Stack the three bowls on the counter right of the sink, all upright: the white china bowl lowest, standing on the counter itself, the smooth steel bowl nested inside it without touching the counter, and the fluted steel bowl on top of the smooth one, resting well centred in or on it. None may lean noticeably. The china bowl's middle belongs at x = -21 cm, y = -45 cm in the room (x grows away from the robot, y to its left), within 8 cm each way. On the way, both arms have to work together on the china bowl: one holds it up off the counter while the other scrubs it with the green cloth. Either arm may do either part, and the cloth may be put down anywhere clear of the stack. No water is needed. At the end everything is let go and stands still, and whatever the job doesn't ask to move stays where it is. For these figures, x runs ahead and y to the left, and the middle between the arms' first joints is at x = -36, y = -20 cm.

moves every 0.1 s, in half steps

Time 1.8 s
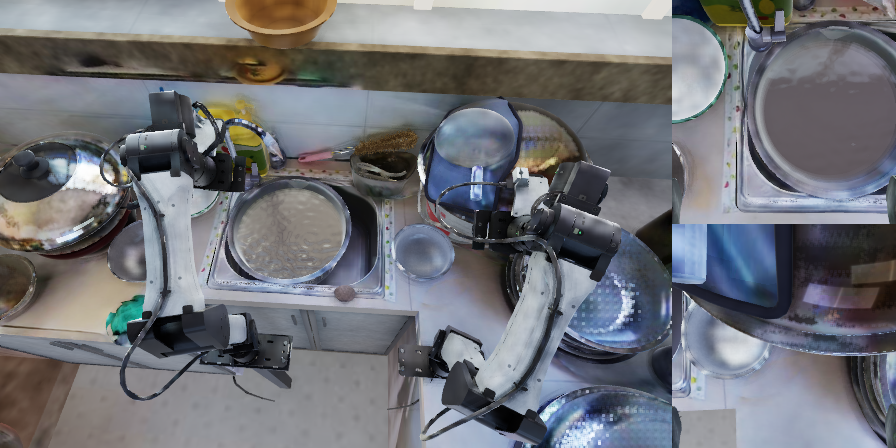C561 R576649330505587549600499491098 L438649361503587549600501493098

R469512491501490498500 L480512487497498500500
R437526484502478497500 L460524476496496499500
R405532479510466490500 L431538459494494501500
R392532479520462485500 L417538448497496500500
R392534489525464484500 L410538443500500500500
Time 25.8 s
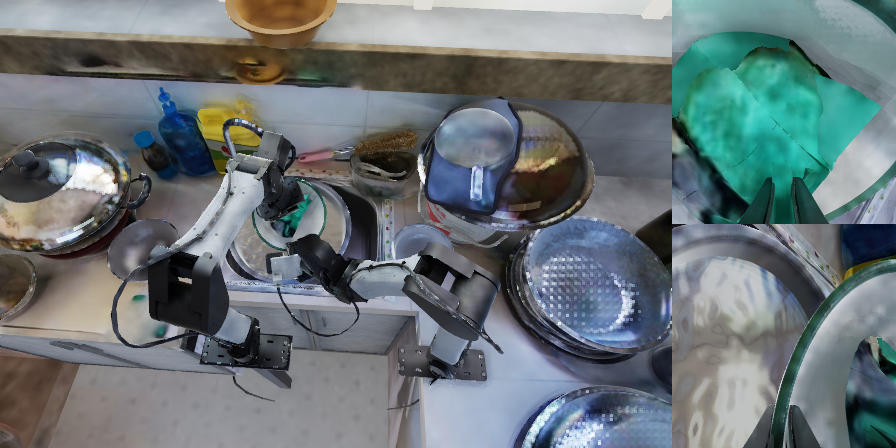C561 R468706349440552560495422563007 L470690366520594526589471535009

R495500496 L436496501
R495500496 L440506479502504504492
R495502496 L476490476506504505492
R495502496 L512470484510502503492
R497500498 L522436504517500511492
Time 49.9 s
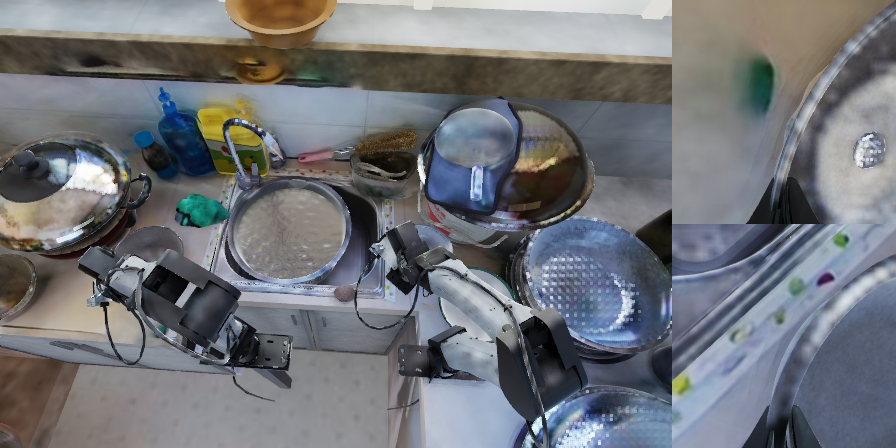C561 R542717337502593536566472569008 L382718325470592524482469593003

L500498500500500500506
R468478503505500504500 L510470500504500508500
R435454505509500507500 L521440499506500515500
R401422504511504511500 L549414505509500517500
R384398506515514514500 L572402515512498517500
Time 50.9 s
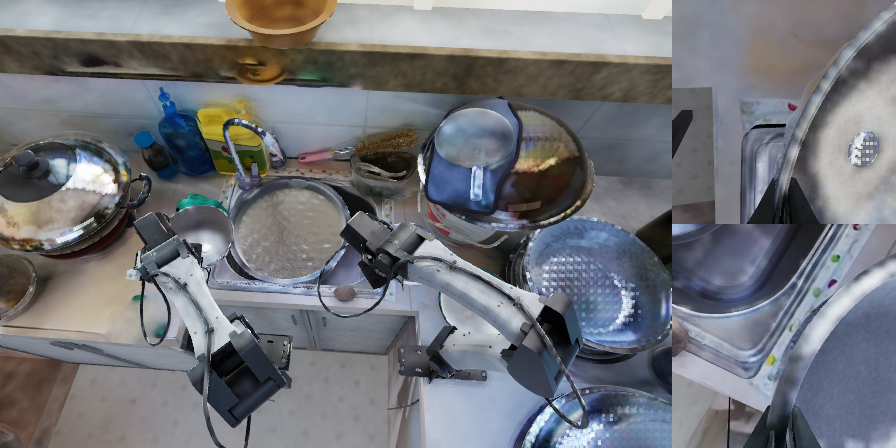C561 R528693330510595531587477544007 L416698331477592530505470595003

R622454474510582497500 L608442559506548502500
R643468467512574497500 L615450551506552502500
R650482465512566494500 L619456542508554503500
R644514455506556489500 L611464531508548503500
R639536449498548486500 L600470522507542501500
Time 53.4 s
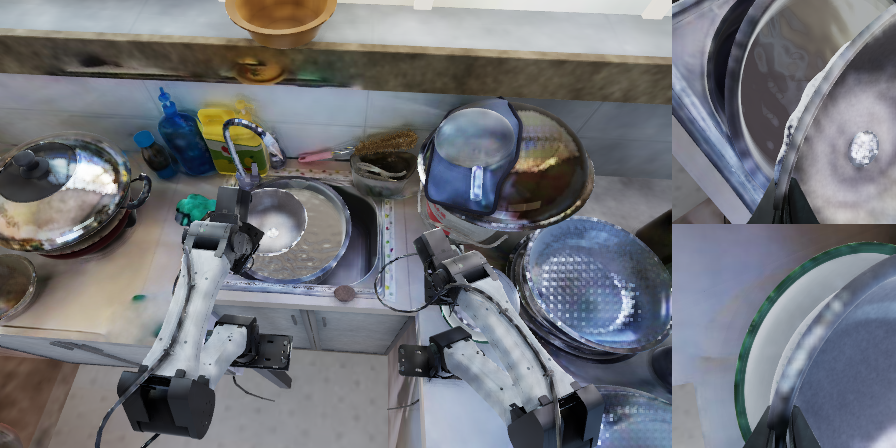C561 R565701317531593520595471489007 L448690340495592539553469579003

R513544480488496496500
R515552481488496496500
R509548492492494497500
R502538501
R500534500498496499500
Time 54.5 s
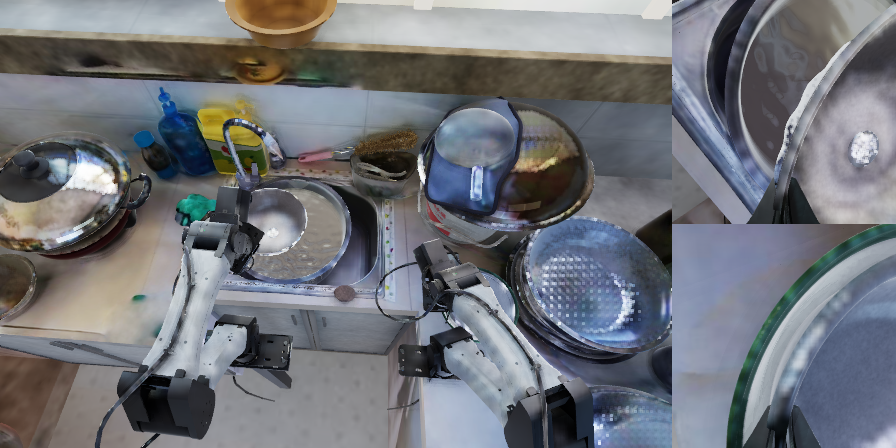C561 R567712317532593520595469491007 L448690340495592539553469579003

R497504500499500502514
R497504500499500502510
R497506498
R494506495
R494506495
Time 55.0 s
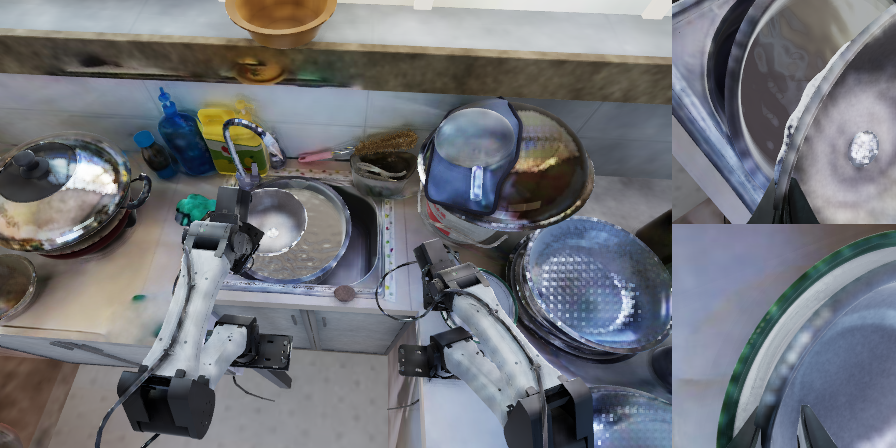C561 R567712317533592521594468491017 L448690340495592539553469579003

R494506495
R495506493
R497504495
R497504495
R497504495
R498502496
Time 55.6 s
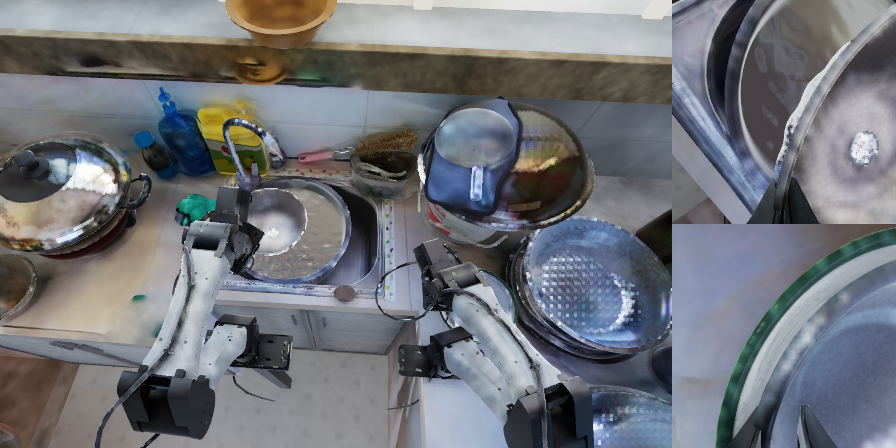C561 R567712317532593520595469491017 L448690340495592539553469579003

hold
hold
R502502497500500500505
R508500496500500500505
R494482508504500501500
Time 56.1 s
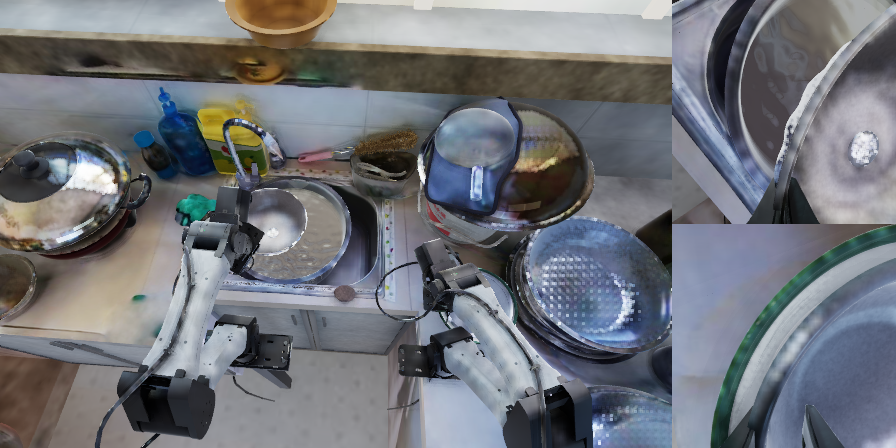C561 R567712317531593520595470491021 L448690340495592539553469579003

R480464520509500502500
R469446524510500503500
R462430529513502505500
R432426518515484514507 L530498498500510500500
R408428504515466520507 L560496498501520498500
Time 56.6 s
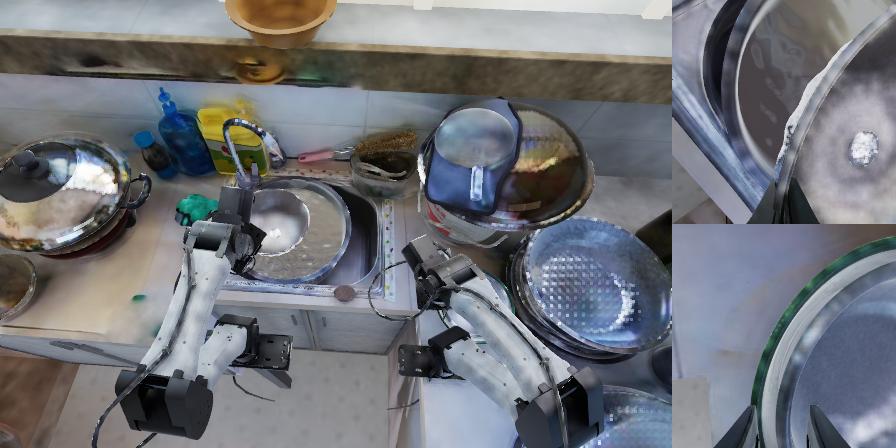C561 R561707316529594519596471497025 L449690340496592539554469578003

R393434485512450524512 L595492493501532498500
R393436472507444526509 L611492488500536500500
R395438466506440528512 L619494484498538503500
R394438463505438526508 L618496483498536503500
R395442459503436525512 L616498484499534504500
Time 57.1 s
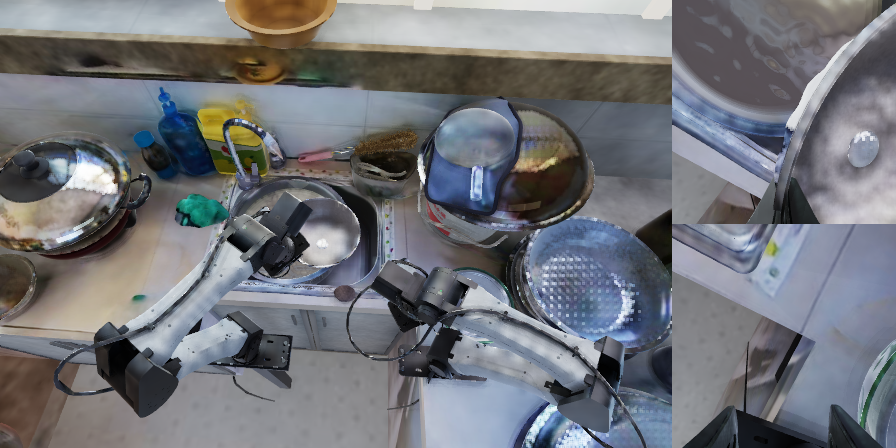C561 R538698306502597524588487546046 L476688336512592537579469553003

R392444456503434525508 L618496486500532503500
R393452445503432522513 L621498485503530502500
R388456435503430522509 L622500484503530502500
R389464421501430518513 L623502479503530502500
R392468411502432514509 L626502479503530502500
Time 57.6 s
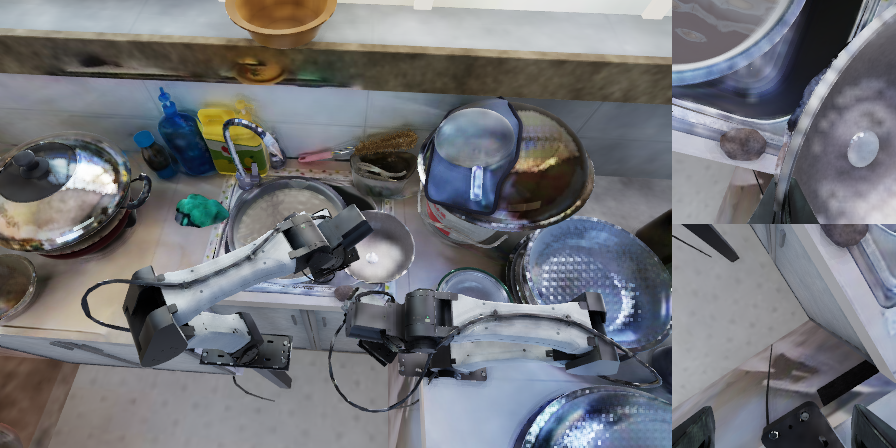C561 R519694291483597515555497584068 L504687331522592532590468529003

R400478401503436510512 L627504477503528502500
R404482395503440510508 L627506474503526502500
R408486390503442510512 L626508472503526502500
R408484387501442508508 L629508471504526501500
R406486383498442509512 L630508470504526501500
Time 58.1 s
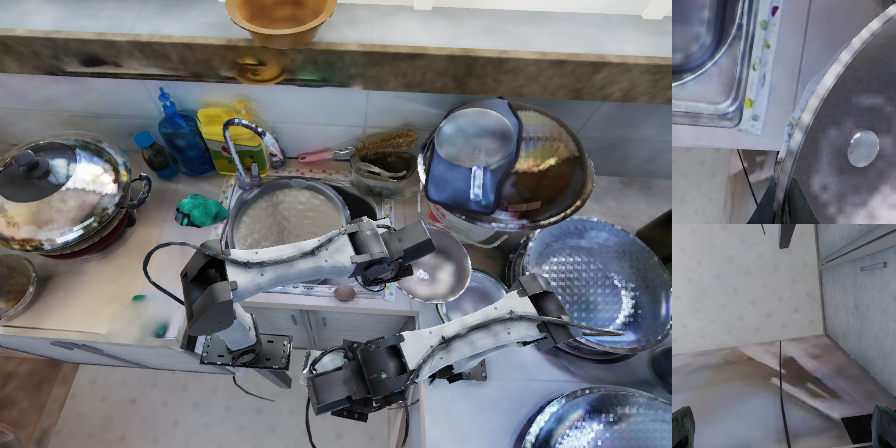C561 R502697268482598505514498599087 L532687324530591527594466510003

R401486380498440509508 L633510467504528501500
R409484389497446510509 L631516465504528501500
R416482399497450513505 L630520467503530502500
R438476436499468514500 L602546473502524504500
R454472464498480516500 L574572479501518506500
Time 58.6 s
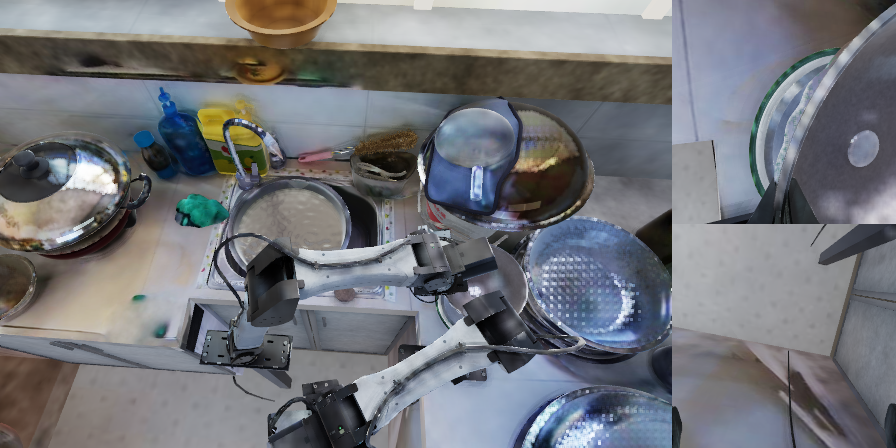C561 R490700249483599497485501599098 L559690318536590523593464493003

R467470484499490514500 L537564488501510508500
R469470488499494514500 L516540492501506508500
R470470489499496514500 L508514496502504504500
R470472489502498514500 L504506498
R469472491502498514500 L501512498
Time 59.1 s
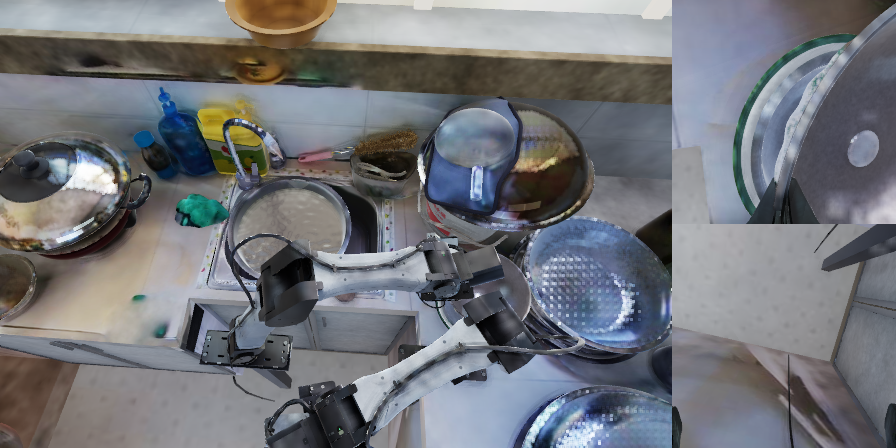C561 R489699248482598496482501598098 L562694317535591522594466491003

R477478494501498511500 L500514497
R487488500502500507500 L500514497
R493496502 L500512500
R494496501 L499510502
R497498500 L499504502
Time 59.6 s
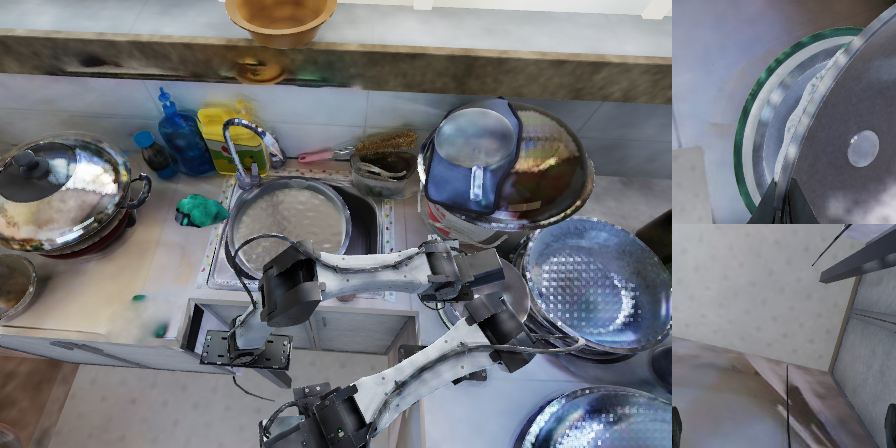C561 R486696248477597496481500598098 L562696317534591522594467490003

L498502503
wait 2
L492516497498500503500
L486532492494500508500
L483544492494500508500
L485554490494500508500
L489552491493500505500
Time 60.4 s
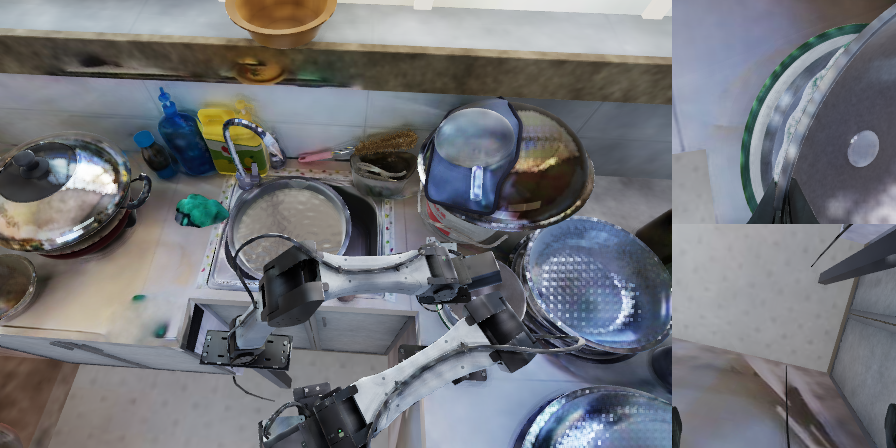C561 R486696248477597496481500598098 L561700317533592522594468490003

L495546493495500503500
L495534493
L491526493495500503500
L491522493495500503500
L488522493495500503500
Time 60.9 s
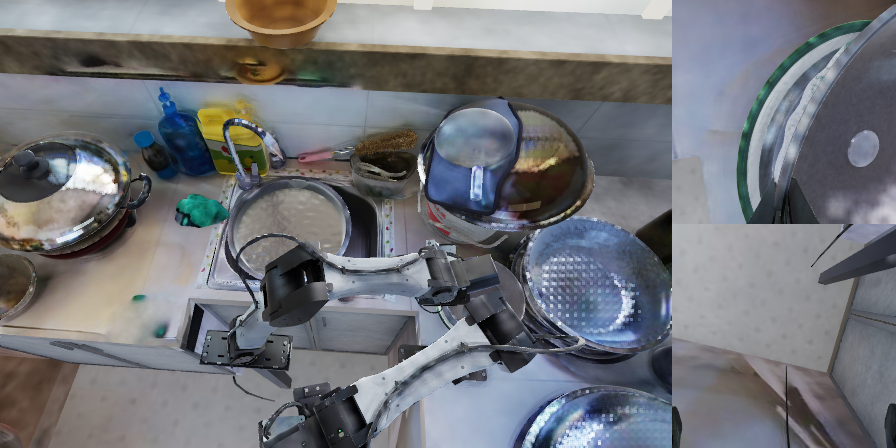C561 R486696248477597496481500598098 L562702317534591522594467490003

L488520493495500503500
L488520493493500505500
L489514494495500503500
L494508495
L494504498
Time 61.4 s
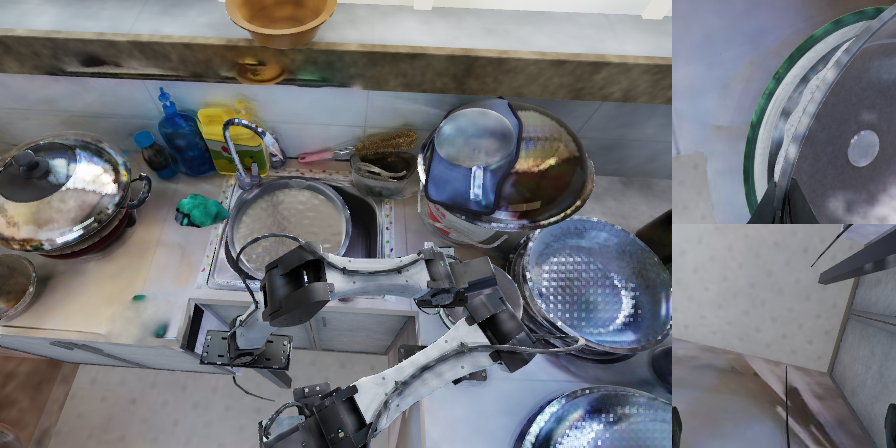C561 R486696248477597496481500598098 L562704316533592520594468490003

L496504499
L496504499
L496502499
L496502499
L496502499
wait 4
L497500500500500503519
